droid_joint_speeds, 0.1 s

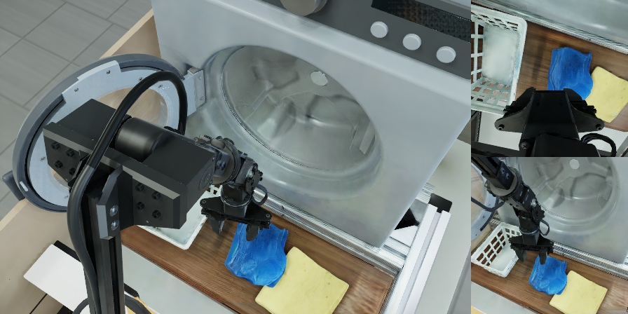R joints 2 14 42 3 32 -16, 247 11 80, -1 0 -100, 29 -96 0, 37. Camera -6 -139 715, 47 28 -84, 51 -86 0

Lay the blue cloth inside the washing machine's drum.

[-0.11, 0.08, -0.08, 0.09, 0.01, 0.05, 0.26]
